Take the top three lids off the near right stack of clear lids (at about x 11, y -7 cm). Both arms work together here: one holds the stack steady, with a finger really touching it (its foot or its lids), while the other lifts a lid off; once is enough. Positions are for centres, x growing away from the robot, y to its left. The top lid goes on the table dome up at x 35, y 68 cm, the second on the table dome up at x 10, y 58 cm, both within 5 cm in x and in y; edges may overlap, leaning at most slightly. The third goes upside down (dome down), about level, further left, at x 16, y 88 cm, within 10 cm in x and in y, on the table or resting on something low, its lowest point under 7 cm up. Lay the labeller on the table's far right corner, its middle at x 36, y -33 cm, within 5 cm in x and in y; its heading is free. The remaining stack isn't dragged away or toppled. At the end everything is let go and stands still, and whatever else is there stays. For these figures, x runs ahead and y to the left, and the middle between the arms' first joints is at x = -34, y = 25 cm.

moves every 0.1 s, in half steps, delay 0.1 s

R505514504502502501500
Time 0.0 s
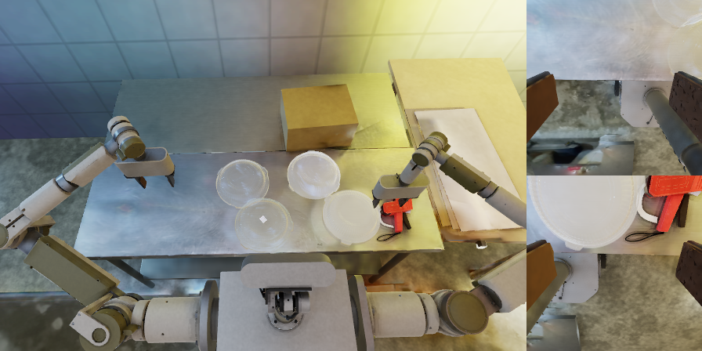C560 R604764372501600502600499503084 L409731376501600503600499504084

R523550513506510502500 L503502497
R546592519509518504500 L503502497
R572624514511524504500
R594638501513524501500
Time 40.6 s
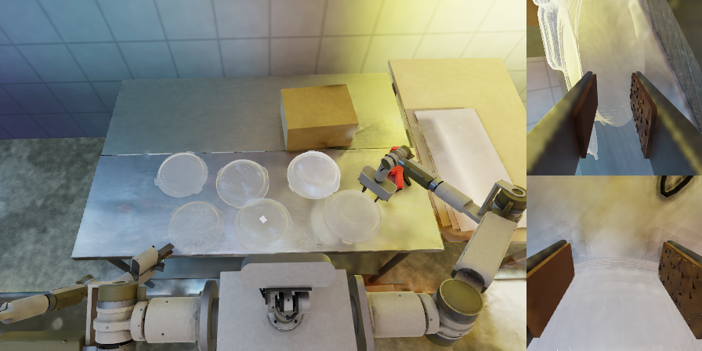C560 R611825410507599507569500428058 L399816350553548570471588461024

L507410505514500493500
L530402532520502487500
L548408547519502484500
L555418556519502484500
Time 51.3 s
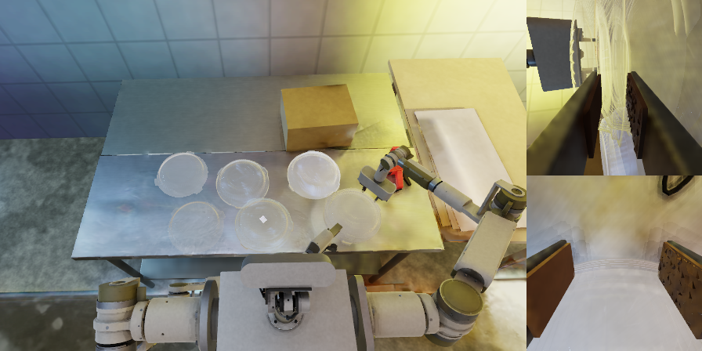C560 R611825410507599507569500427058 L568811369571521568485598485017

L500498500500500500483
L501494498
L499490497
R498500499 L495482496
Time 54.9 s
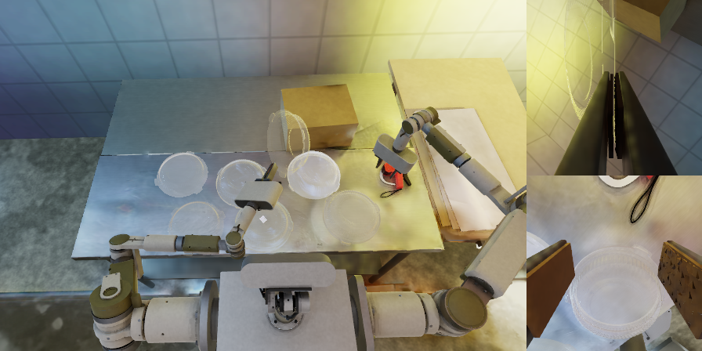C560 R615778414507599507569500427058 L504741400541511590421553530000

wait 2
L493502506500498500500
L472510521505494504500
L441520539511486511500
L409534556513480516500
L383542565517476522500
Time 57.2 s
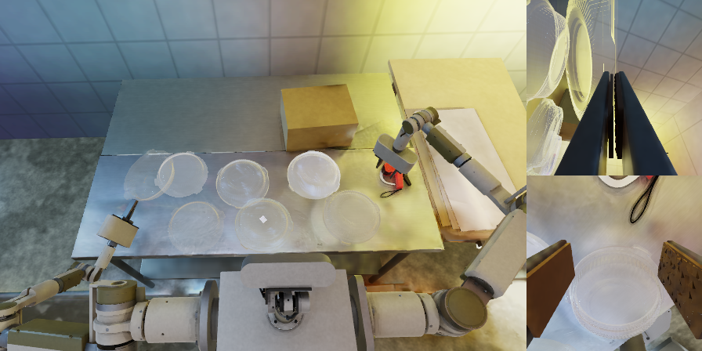C560 R615778414507599507569500427058 L356796387535497594477403505000

L392536414485512543500
L410526428486508535500
L435518446490506526500
L463510468494504515500
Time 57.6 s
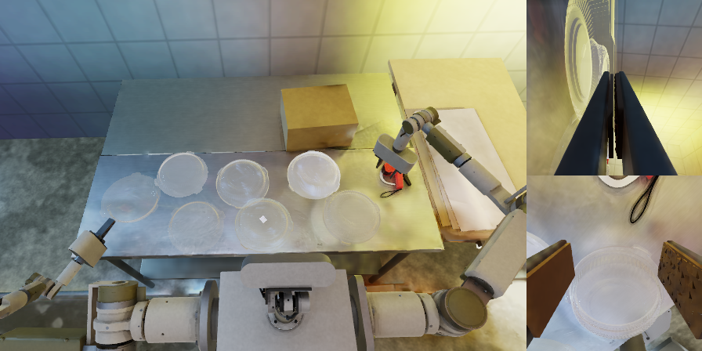C560 R615778414507599507569500427058 L338802372540515590504401515000

L486502488498502506500
L496500499
hold
hold
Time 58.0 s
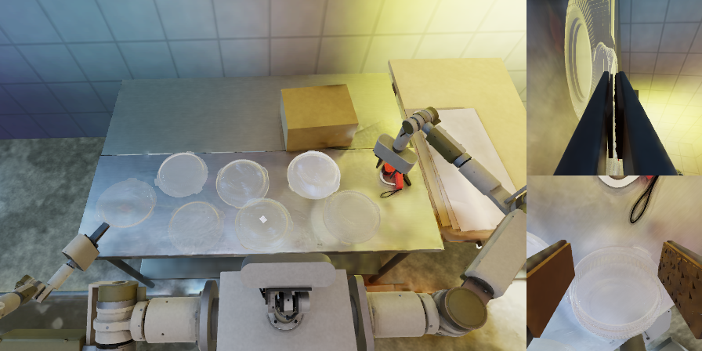C560 R615778414507599507569500427058 L336803370540518590507402516001

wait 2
L498512499
L498524499
L500520500
L503518499
L501522498
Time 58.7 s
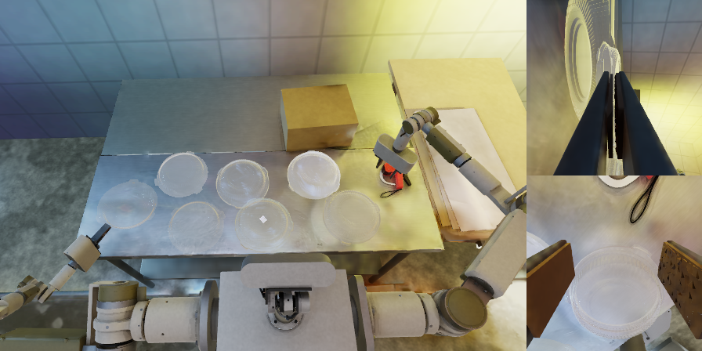C560 R615778414507599507569500427058 L336807370540518590507402516001

L498526495494500504524
L496526490486500507524
L495522485484500509510
L495512491490500504500
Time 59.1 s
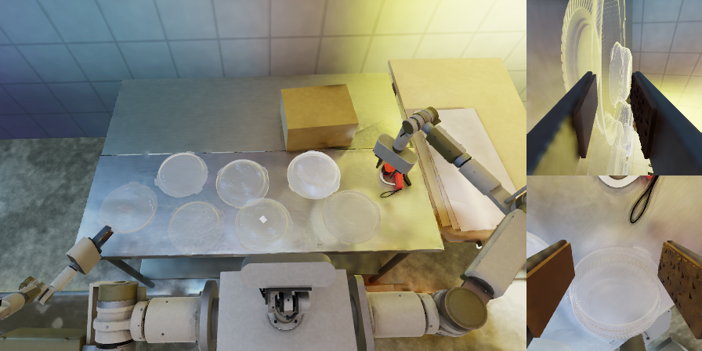C560 R615778414507599507569500427058 L335813368539527588511404524024

L494504489495500502500
L491506479492500503500
L488494471495500502516
L486478471500500500516
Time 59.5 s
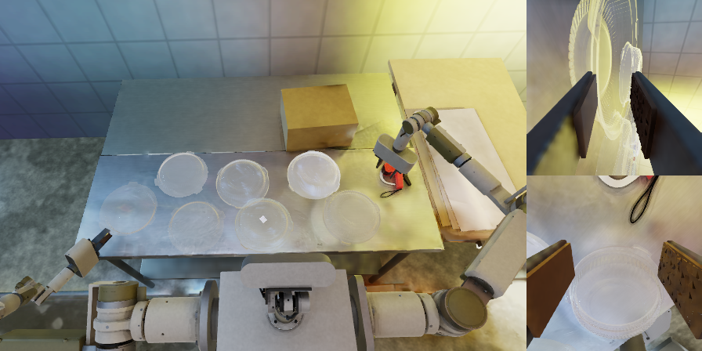C560 R615778414507599507569500427058 L333813365539531587513405528035

L485450468500500500540
L483424467499500502540
L487448480499498502524
L493484495500498500506
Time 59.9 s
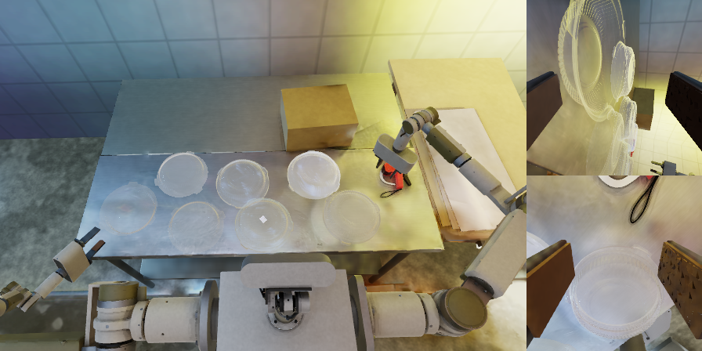C560 R615778414507599507569500427058 L331803359538531587513405528080

L502500501
hold
hold
hold
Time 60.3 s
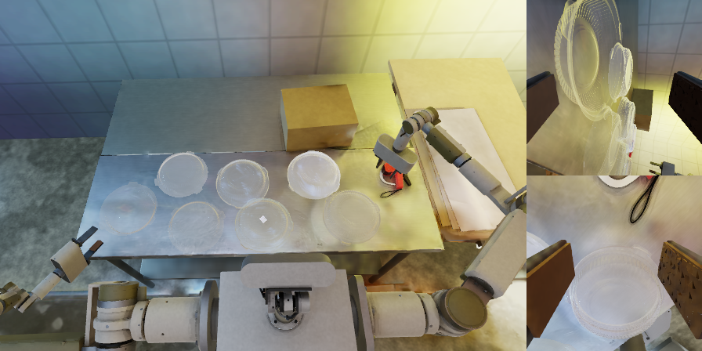C560 R615778414507599507569500427058 L330801359538531587513405528083

hold
hold
hold
hold
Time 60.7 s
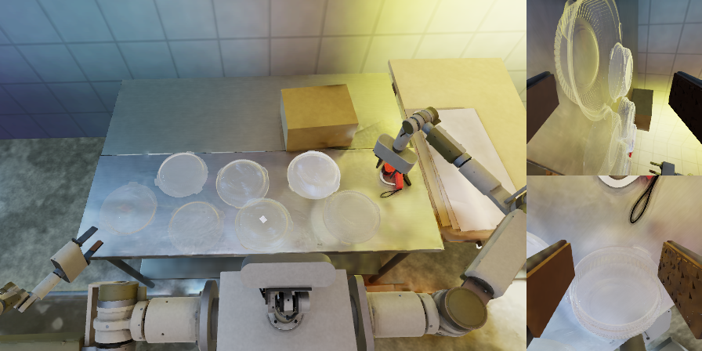C560 R615778414507599507569500427058 L330801359538531587513405528083

hold
hold
hold
hold
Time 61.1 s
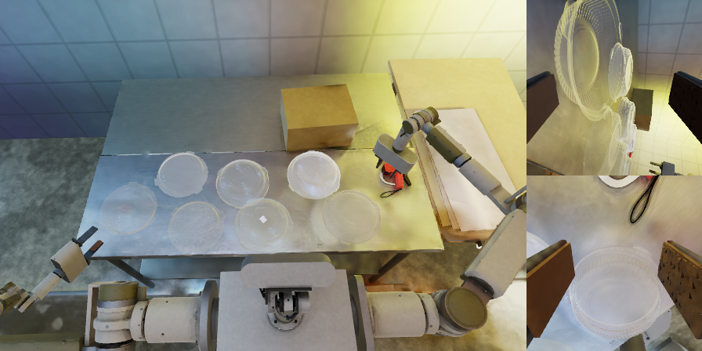C560 R615778414507599507569500427058 L330801359538531587513405528083

hold
hold
hold
hold
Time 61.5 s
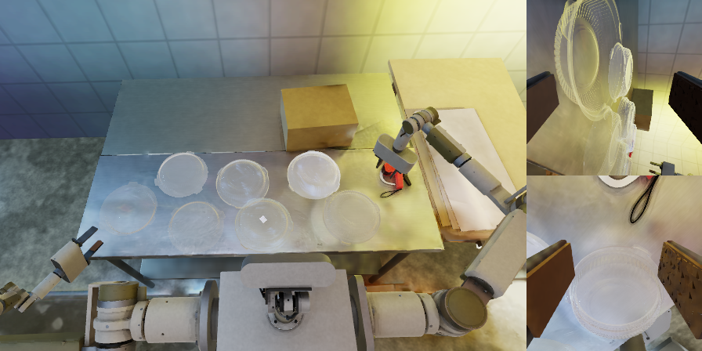C560 R615778414507599507569500427058 L330801359538531587513405528083

done
